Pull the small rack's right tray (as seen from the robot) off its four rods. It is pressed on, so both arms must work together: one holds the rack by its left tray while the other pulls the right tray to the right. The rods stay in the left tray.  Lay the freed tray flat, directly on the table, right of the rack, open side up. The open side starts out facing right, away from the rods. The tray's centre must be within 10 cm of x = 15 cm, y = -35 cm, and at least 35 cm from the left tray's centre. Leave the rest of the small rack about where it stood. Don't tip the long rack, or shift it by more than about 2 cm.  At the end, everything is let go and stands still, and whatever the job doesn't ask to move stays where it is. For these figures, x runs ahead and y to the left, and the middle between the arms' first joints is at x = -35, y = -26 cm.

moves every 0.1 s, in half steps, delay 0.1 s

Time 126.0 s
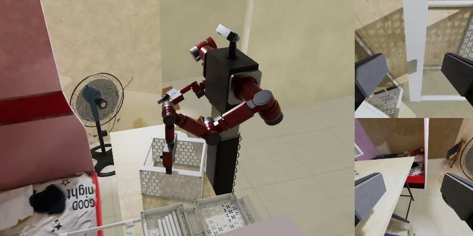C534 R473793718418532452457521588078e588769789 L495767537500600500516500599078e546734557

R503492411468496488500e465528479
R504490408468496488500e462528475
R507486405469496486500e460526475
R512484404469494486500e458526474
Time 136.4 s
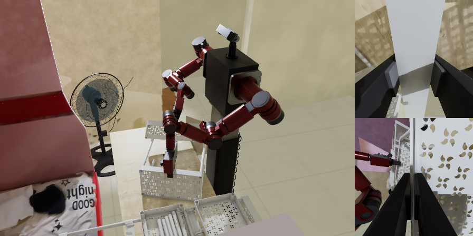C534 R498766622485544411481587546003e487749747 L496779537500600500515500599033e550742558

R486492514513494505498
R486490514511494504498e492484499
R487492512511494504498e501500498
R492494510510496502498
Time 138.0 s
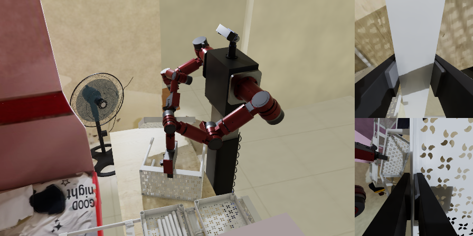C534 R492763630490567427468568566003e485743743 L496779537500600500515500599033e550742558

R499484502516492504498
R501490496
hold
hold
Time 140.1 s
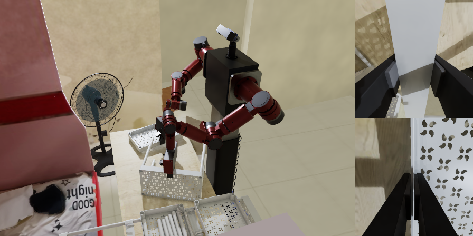C534 R478816642484598491450500586003e503736714 L496779537500600500515500599033e550742558

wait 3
R500502500
R500504500
R502506501
R502506501
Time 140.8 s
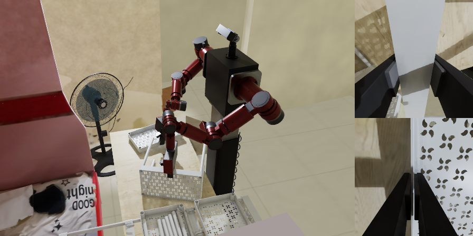C534 R478816642484598491449500586003e504736713 L496779537500600500515500599033e550742558

R500504500e515518499
Re513516499
R509506499
hold
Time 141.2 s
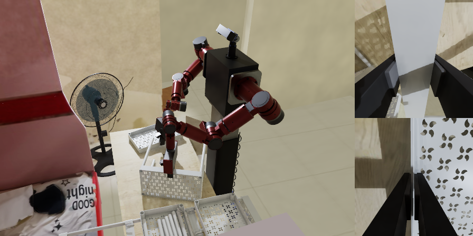C534 R478817642484598491449500586003e506739713 L496779537500600500515500599033e550742558

hold
hold
R500500500500500500518 L500500500500500500520
R500500500500500500518 L500500500500500500520
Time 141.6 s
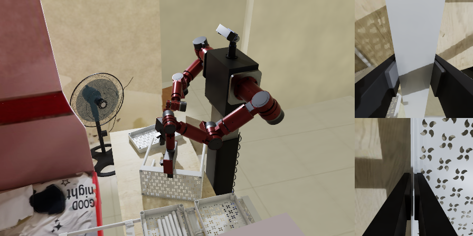C534 R478817642484598491449500586008e505739713 L496779537500600500515500599035e550742558

R500500500500500500507 L500500500500500500514
hold
hold
hold
R500488500500500500540 L500488500500500500526
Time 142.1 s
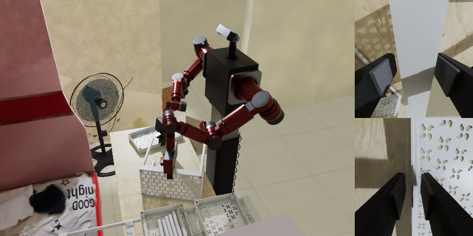C534 R478817642484598491450500586021e505738714 L496779537500600500515500599052e549742558

R500476500500500500540 L500476500500500500526
R498472499500500500540 L498470499500500500509
R498472499500500500521 L497470501
R498482499500500500505e504506501 L499482502
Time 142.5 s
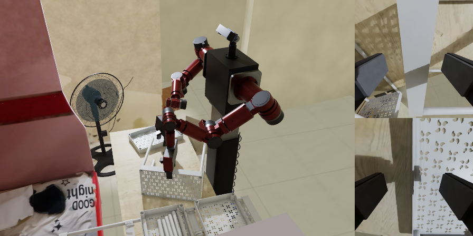C534 R478812642485598491449500586076e504737714 L496775537500600500516500599078e548739558

R498482499e506510502 L500482500
R505478498 L500474500
R501472498 L498472499
R498472499 L498472499
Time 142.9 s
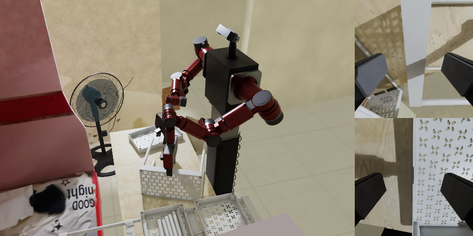C534 R478807642485598491449500586078e503737714 L496769537500600500516500599078e547736558

R498472499 L498470499
R498474499e502504501 L497472501
R498486499e506510500 L499486502
R505500498
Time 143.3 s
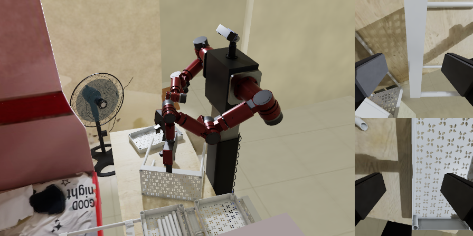C534 R478802642484598491449500586078e503736714 L496764537500600500516500599078e546733557

hold
hold
hold
hold
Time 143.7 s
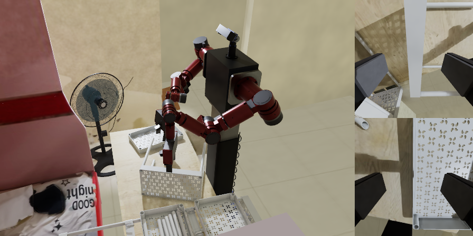C534 R478802642485598491449500586078e503736714 L496764537500600500516500599078e546733557

hold
hold
hold
hold
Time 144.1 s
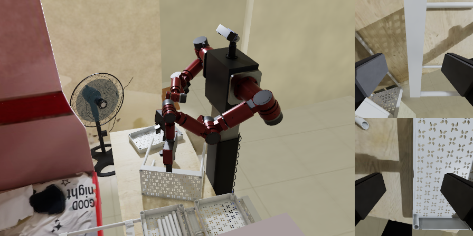C534 R478802642485598491449500586078e503736714 L496764537500600500516500599078e546733557

hold
hold
hold
hold
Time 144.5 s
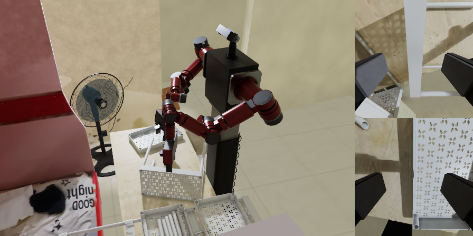C534 R478802642485598491449500586078e503736714 L496764537500600500516500599078e546733557

done
